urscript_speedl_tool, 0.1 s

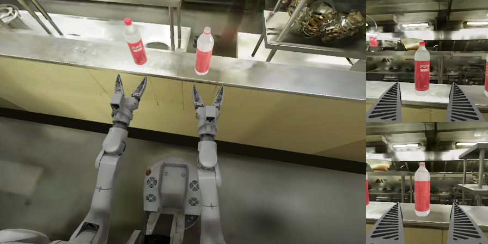R 114 617 436, 7 0 100, 100 0 -7, 118. L -244 616 490, 8 0 100, 100 0 -8, 119. Base. Camera 747, 0 92 39, 100 0 0

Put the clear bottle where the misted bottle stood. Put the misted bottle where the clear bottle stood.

speedl(in_tool([0.000, 0.000, 0.000, 0.00, 0.00, 0.00]), a=5) # right
rq_move(3) # right
speedl(in_tool([0.000, 0.000, 0.000, 0.00, 0.00, 0.00]), a=5) # left
rq_move(2) # left
set_base([0.050, 0.008, -0.01])
